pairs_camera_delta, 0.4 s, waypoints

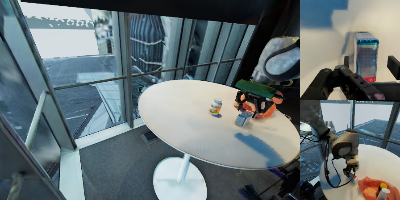R 495 64 622, 0 86 52, -51 -45 74, 66. Camera 427, 2 -86 -50

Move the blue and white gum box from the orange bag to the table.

position x=+3 y=-65 z=-39 rotation rx=-0.4 ry=+0.1 rz=-0.5 grip=+1
